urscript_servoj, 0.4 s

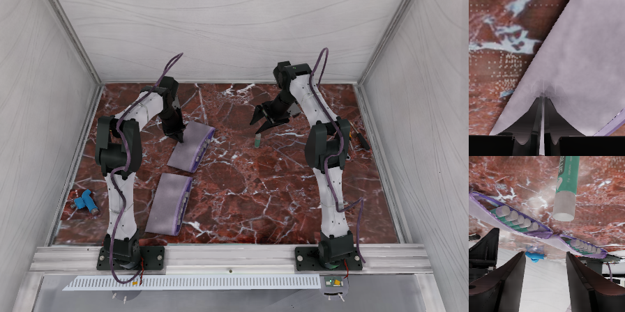R joints 14 139 136 -86 -24 74, 426 -94 119, -9 40 -91, -86 -49 -13, 36. L joints -12 128 102 -53 6 -23, 432 190 35, 18 -15 -97, 18 -97 18, 0. Camera -174 -3 941, 50 -1 -86, 0 -100 1
servoj([0.2384, 2.4315, 2.3676, -1.4969, -0.4172, 1.2836]) # right
rq_move(151) # right
servoj([-0.2071, 2.2307, 1.7884, -0.9227, 0.1121, -0.3994]) # left
rq_move(255) # left

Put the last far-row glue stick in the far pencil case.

servoj([0.2113, 2.4637, 2.3461, -1.5368, -0.4248, 1.3540]) # right
rq_move(152) # right
servoj([-0.2051, 2.2464, 1.7952, -0.9284, 0.1136, -0.4022]) # left
